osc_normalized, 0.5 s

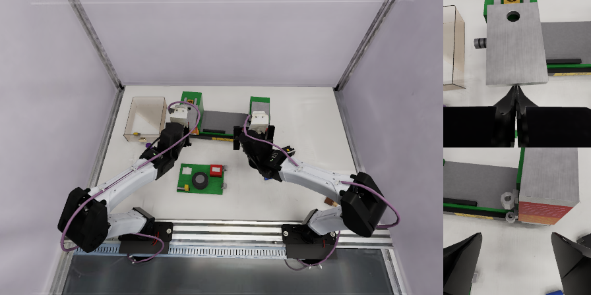R 325 -88 175, 92 2 -39, 3 -100 2, 89. L 348 167 180, 93 -10 -36, -11 -99 0, 0. Camera -173 12 956, 50 1 -87, 2 -100 -1

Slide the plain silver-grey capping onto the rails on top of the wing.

[0.000, 0.000, 0.000, 0.000, 0.000, 0.000, -1.00, 0.054, 0.006, 0.007, 0.001, -0.001, -0.002, 1.00]
